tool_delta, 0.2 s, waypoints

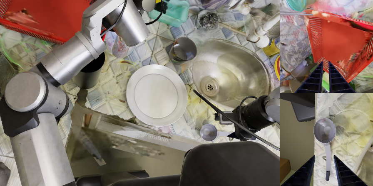R 552 750 86, -3 98 -19, 10 20 98, 46. L 7 648 462, -22 79 58, -14 56 -81, 15. Camera 842, 25 93 26, 97 -26 0

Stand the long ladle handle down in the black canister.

R500500500500500500499 L447516515489507475501
